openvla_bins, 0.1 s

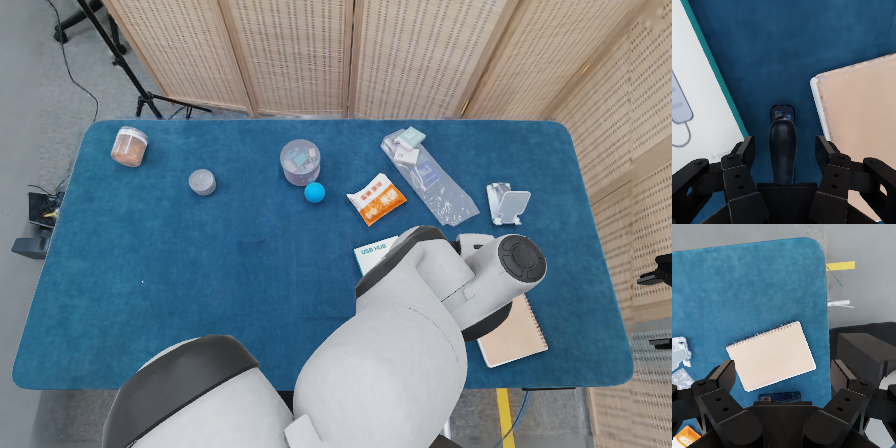R 483 134 568, -3 37 93, -10 92 -37, 85. L 249 160 805, -1 35 94, 100 4 -1, 54. Camera 871, 1 -36 -93

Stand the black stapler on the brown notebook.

128 128 128 128 128 128 255 128 125 121 128 128 128 162
